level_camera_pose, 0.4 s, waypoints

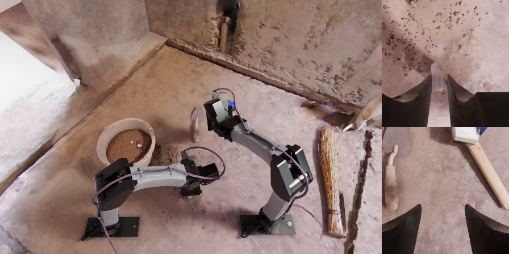R 125 810 567, 9 63 77, 99 -12 -1, 57. L -9 926 289, -5 96 28, 99 2 10, 19. Camera 965, 0 83 56, 100 1 0
R531702392509563577599488499057 L498732322495596528599502510019

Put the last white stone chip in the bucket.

R531702392509563577599488499058 L472702337498596528600499509008
